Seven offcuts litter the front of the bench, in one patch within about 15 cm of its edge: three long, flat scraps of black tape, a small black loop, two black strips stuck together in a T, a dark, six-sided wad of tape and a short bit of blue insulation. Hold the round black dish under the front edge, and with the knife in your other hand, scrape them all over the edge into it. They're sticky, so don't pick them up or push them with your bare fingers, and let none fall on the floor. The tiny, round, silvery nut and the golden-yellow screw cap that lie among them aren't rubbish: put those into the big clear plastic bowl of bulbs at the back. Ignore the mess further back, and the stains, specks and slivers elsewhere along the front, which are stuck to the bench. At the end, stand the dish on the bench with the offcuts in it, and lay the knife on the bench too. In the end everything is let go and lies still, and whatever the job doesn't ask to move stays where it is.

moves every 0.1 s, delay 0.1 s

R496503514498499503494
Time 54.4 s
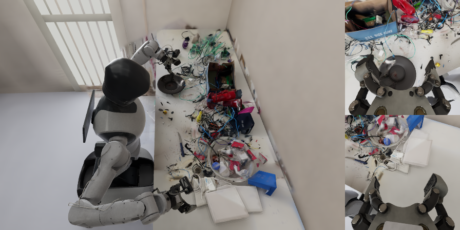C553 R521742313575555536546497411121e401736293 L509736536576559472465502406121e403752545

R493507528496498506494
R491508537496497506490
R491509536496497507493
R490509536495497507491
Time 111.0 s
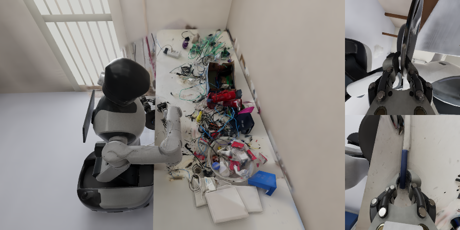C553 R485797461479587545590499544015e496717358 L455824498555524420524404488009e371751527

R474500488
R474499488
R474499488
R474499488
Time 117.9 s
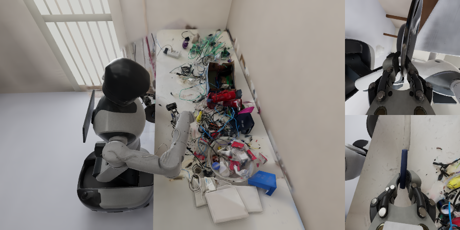C553 R504784454474579556590498544015e495725344 L454824515555524420524404488009e379748535

R510498493
R512498492
R510498494
R508498495
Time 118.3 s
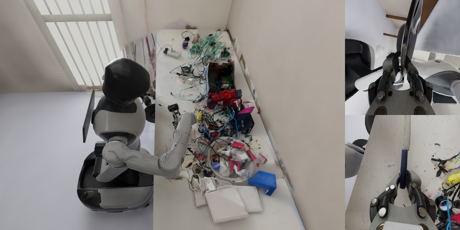C553 R506784452474579556589498545015e495725342 L454824515555524420524404488009e379748535

R507498495
R507499495
R508499495
R508498495
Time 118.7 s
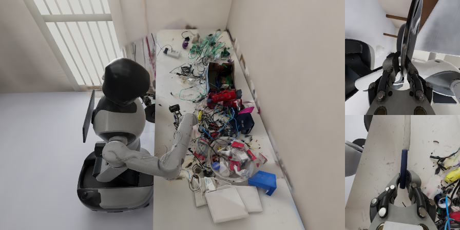C553 R508784450474579556589498545015e494725342 L454824515555524420524404488009e379748535

R506499497
R504499498
R502499499
R502499499
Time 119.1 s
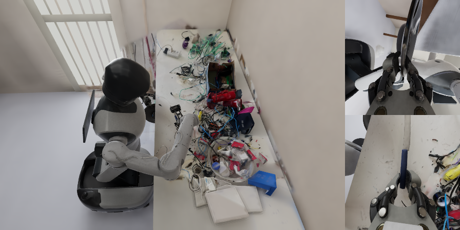C553 R509784450474579556590498544015e494724341 L454824515555524420524404488009e379748535

R502499499
R502499499
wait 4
R493502512
R485505523501500501490
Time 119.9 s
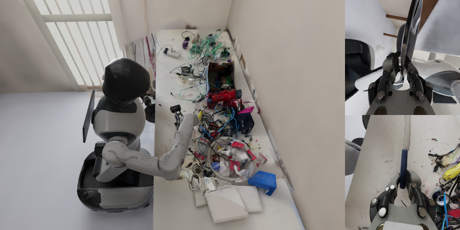C553 R509784451475579556590497543015e495724343 L454824515555524420524404488009e379748535

R478507530
R477509530
R477508531
R477508530501499501490
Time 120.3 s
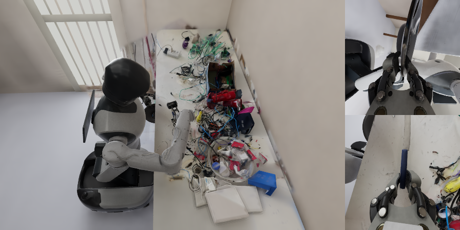C553 R502786462475578557590497544015e496725351 L454824515555524420524404488009e379748535

R478508530
R478508530501499502490
R482511525496499500490
R486515520491500497490
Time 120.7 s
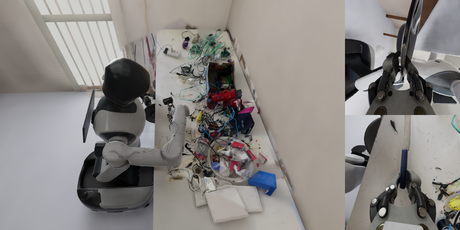C553 R495789473475579556590498544015e497726361 L454824515555524420524404488009e379748535

R492517511487500494490
R497515504485499493490
R495511500490499495490
R490508500496499498490
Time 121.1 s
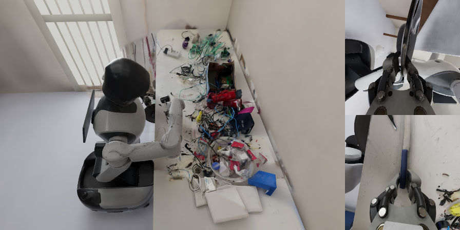C553 R493796476481589541590498544015e496724371 L454824515555524420524404488009e379748535

R484505495
R480503493
R478501492
R479501492
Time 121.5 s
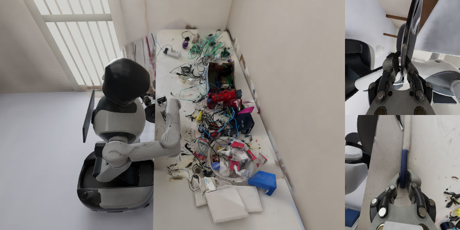C553 R486797474481590540590499544015e496724371 L454824515555524420524404488009e379748535

R479500492
R479500492
R479500492
R479499492
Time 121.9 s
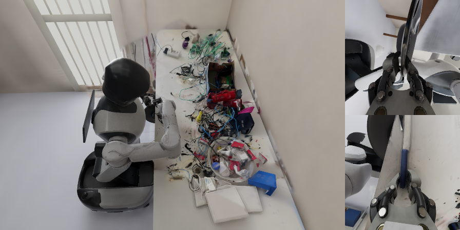C553 R478797471482590540590499544015e496723369 L454824515555524420524404488009e379748535

R479499493
R479500493
R486492496503500502490
R494484499506500503490
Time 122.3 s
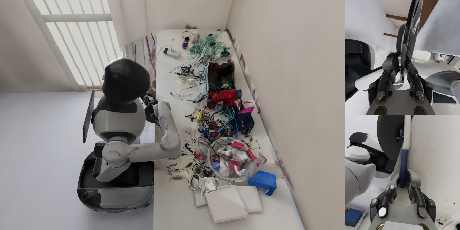C553 R471795468480588542590499544015e496723364 L454824515555524420524404488009e379748535

R513477503511500505490
R526475504514500506490
R534484494509502504490
R531493483504502503490
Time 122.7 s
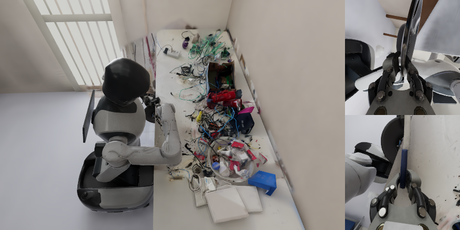C553 R480787467475581554589497545015e496724355 L454824515555524420524404488009e379748535

R529497480e498507475
R529498479
R528498478
R529498478
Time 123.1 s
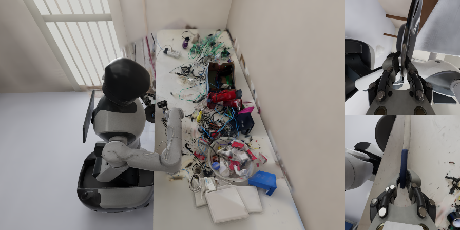C553 R491786458474579555589498545015e495725346 L454824515555524420524404488009e379748535

R528498480
R524498483
R519498486
R511499492
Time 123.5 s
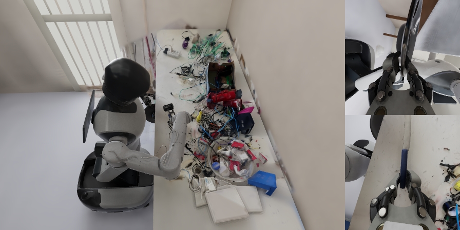C553 R499785452474579555590498544015e494725341 L454824515555524420524404488009e379748535

R509499493501500500490
R509499492
R510500493
R507500495
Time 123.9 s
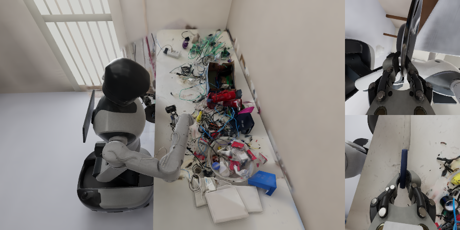C553 R503785449474579556590498544015e494725339 L454824515555524420524404488009e379748535

R505500496
R505500497
R504500497
R504500497
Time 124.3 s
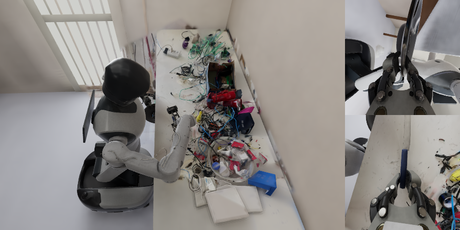C553 R505785448474579556590498544015e493725338 L454824515555524420524404488009e379748535

R505500497
R503500498
hold
hold
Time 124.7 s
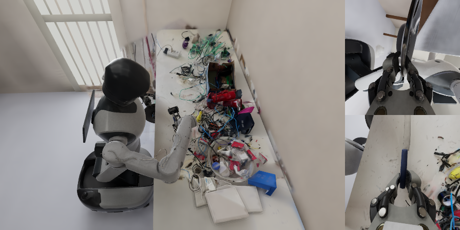C553 R506785447474579556590498544015e493725338 L454824515555524420524404488009e378747535

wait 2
R500506498497500499490 L487500504502496500492
R500512496493500497490 L473500507503492500492
R500516496491500496490 L464501509503490501492
R500515496491500496490 L465500509503490501492
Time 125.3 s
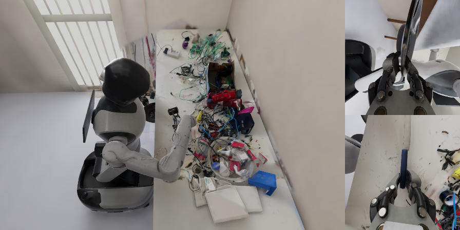C553 R506789446477584550590499544015e494725340 L446824517562526426525404487009e373744531

R500515496491500496490 L466499509504491502492
R500515496491500496490 L466499509504491502492
R500512498494499497490 L466499509504490501492e475497467
R500510499 L466500509504490501492e475501463
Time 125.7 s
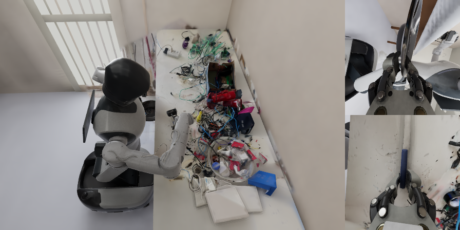C553 R506795444481589540590499545015e495724344 L432823521570531436528405486009e364739523

R501506499 L466499510504490500492
R499504500 L466499511504490501492
R499503500500501501520 L465499510503490502492
R499502500500501501520 L465498510503490501492e487501470
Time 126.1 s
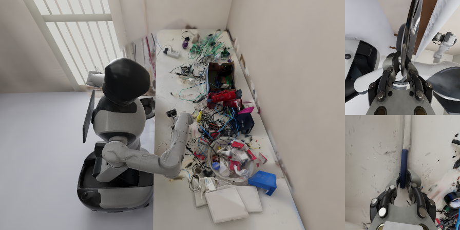C553 R506796444482590540589498545024e495723344 L416822525579534449531406485009e356737510

R500487498500500500516 L471493510503491501492e487500469
R500472497 L479487510503491501492
R503461497 L481483509503492501492
R503472498 L485489505502495501492
